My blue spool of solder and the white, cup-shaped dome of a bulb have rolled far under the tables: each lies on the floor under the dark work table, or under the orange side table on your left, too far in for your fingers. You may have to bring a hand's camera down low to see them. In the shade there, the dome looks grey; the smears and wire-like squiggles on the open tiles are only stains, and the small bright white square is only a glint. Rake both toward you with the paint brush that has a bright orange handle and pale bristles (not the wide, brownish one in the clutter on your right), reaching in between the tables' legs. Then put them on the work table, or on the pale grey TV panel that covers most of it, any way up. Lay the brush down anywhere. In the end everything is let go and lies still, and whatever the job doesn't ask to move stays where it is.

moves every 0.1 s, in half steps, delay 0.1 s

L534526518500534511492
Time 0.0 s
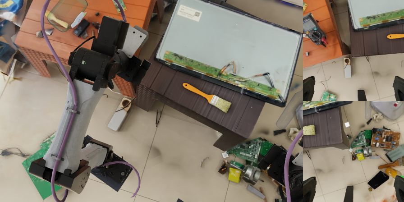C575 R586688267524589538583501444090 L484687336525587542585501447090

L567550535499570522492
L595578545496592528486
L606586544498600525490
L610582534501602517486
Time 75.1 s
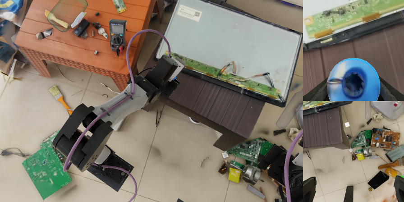C575 R586688267524589538583501444090 L515744341534583543576502435047

L542516513516506482500
L530510515513502484500
L526490520513500486500
L523484514510502487500
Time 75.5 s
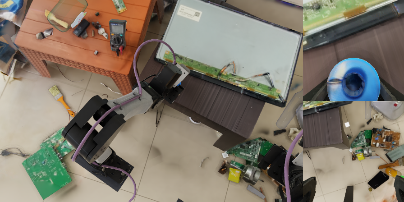C575 R586688267524589538583501444090 L519751340539581544574502433047

L517484508507502491500
L516484506505502491500
L513484505505502491500
L513484505505502491500
L513484505505500491500
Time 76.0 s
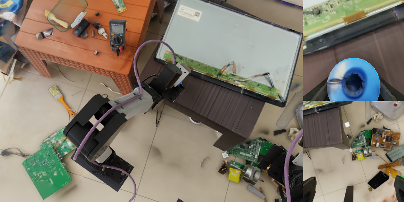C575 R586688267524589538583501444090 L520751341540580545574501433047

L511486506506500493500
L510486504504500494500
L508488503
L504492500
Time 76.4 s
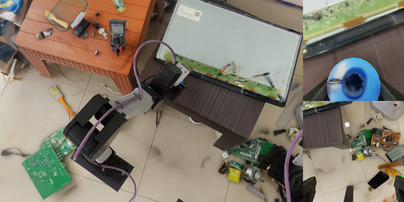C575 R586688267524589538583501444090 L521750342542578546574501433047

L504492500
L503494501
L503494501
L501494502
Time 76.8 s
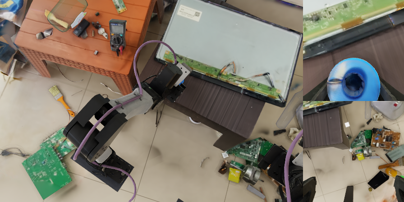C575 R586688267524589538583501444090 L522750342542578546574500432047

L501494502
L501494502
L501494502
L501496502
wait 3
R480544530494494507500 L500498500501500502528
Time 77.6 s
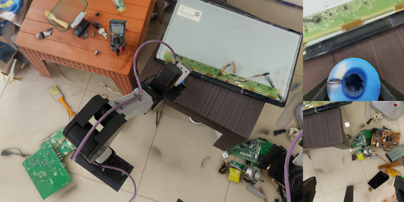C575 R586688267524589538583501444090 L522749342543578546574500432047

R459588561489490515500 L500498500501500502528
R434628576483484520500 L488482488499500503517
R430638575480484519500 L475470476495500504500
R426636562480484515500 L465452465494500507500
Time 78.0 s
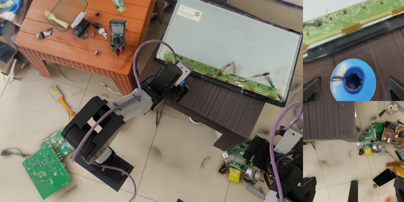C575 R577703275512594532588506453090 L522746342544576548573500432074

R420632553481484510500 L458450457491500510500
R417636540480484509500 L454448452487502514500
R413638530479484507500 L455440450485504517500
R416642516479482502500 L416452475480500526500
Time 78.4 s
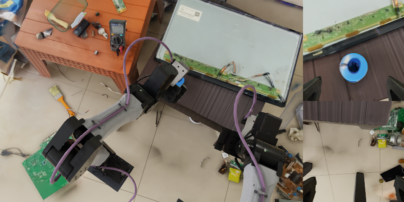C575 R563722281500598521593508463090 L519735338546574549573500432074

R414642508480482500500 L374472499475494534500
R419644498483482496500 L337494506467488540500
R423646492485482495500 L327502493459488541500
R433652491492484491500 L336492461456494534500
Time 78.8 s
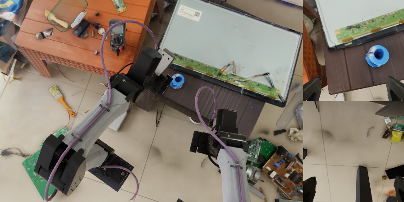C575 R547746280495600506597506476090 L505722342537578550578503437074

R441654495495484489500 L343478443453496527500
R454658509506488484500 L350466427456490519500
R464658524515492483500 L359460419457486512500
R479658548528498479500 L412482426464494507500
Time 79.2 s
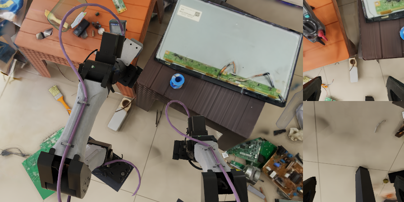C575 R535772276498600496599501487090 L478715342521588542585505447074

R489654567540502477500 L461502438468502502500
R501644591554510473500 L499520451474510500500
R509632609564516471500 L504520464478508500500
R521612632576524470500 L502516473485506500500
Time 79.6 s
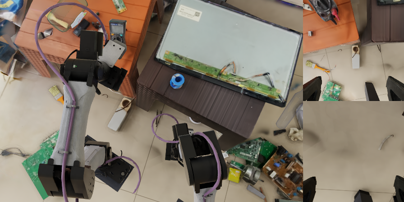C575 R532802279510599507599490490090 L466711336516592535588503452074

R527594651585530470500 L503514477485504500500
R535564655594536471500 L501512482487504499500
R540544646599540471500 L501510487491502499500
R546520619598544476500 L500506496
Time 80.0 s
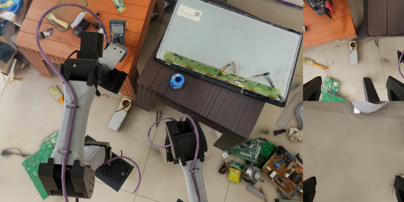C575 R535821297526589537595483474090 L466712333517594530587500450074

R551504600599548478500
R550496568591546483500
R546496546586542487500
R534488523560532492500
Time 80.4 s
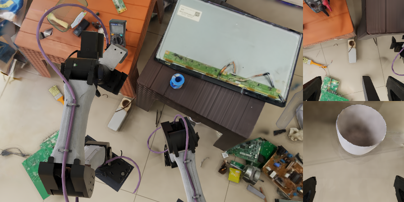C575 R541828311543564564586491451090 L467713333517594529586500450074

R524480510539522494500
R515472505523514497500
R509478505516510497500
R507488497510506498500
